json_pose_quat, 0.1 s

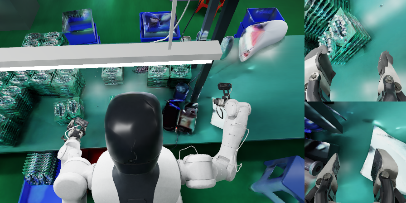R 461 -508 210, 68 5 -73, -2 -100 -9, 55. L 367 390 154, 91 8 -41, -21 -75 -62, 75. Camera -111 -48 1216, 50 -3 -87, -5 -100 0
{"right": {"position": [0.461, -0.508, 0.210], "rotation": [0.037, -0.929, 0.024, -0.367], "gripper": 0.055}, "left": {"position": [0.367, 0.390, 0.154], "rotation": [0.223, -0.795, 0.273, -0.494], "gripper": 0.075}}

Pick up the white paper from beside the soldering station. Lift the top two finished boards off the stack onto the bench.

{"right": {"position": [0.467, -0.536, 0.166], "rotation": [0.020, -0.960, 0.075, -0.270], "gripper": 0.043}, "left": {"position": [0.365, 0.404, 0.132], "rotation": [0.314, -0.750, 0.322, -0.485], "gripper": 0.050}}
